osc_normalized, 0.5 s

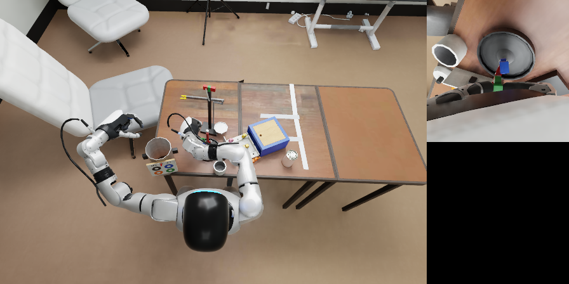R 367 54 116, 2 -47 -88, 81 52 -27, 11, tips -19 123 165, -20 144 169, -20 111 95, -39 113 88, -57 125 83. L 319 288 264, 4 -77 -64, 100 2 4, 25, tips 5 116 169, 5 154 172, 13 112 98, 34 115 95, 53 125 92. Camera -173 -20 1067, 49 1 -87, 4 -100 0

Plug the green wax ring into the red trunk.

[0.005, -0.002, 0.004, 0.004, -0.007, 0.003, 0.85, 0.000, 0.000, 0.000, 0.000, 0.000, 0.000, 0.000, 0.000, 0.000, 0.000, 0.000, 0.000, 0.000, 0.000, 0.000, 0.000, 0.000, 0.000, 0.000, 0.000, 0.000, 0.42, 0.000, 0.000, 0.000, 0.000, 0.000, 0.000, 0.000, 0.000, 0.000, 0.000, 0.000, 0.000, 0.000, 0.000, 0.000]
